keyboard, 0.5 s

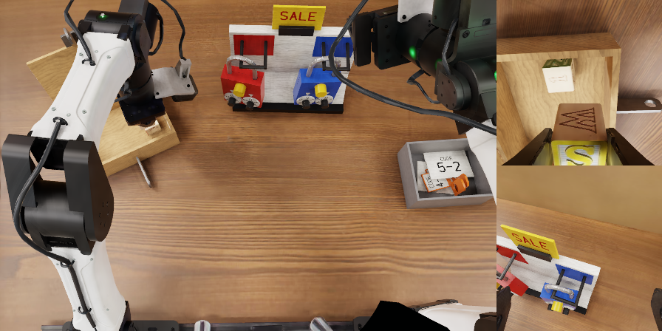R 181 552 410, -23 60 76, 96 0 29, 90. L -198 793 378, -8 100 0, 39 3 -92, 30. Camera 910, -1 94 33, 100 1 0

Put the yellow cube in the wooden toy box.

L> a32 f25 w7 k1 q4 x12
